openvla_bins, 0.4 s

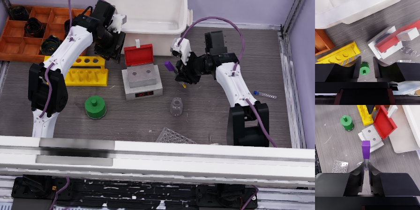R 70 -99 1325, -77 3 64, 34 -83 45, 12. L -161 -170 1416, 28 16 95, 91 27 -32, 40. Camera 1284, 0 -50 -87

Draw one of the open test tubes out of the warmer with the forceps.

57 95 148 132 44 123 0 129 127 128 128 130 127 119
